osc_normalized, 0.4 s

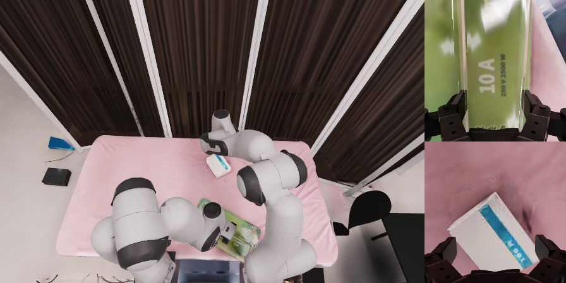R 571 -25 113, -1 -1 -100, -2 -100 1, 85. L 139 -41 40, -5 -11 -99, -89 45 0, 58. Camera -131 -12 1232, 57 2 -82, 5 -100 1

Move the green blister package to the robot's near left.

[0.014, 0.010, -0.048, 0.002, -0.008, 0.010, -1.00, 0.000, 0.000, 0.000, 0.000, 0.000, 0.000, 0.58]
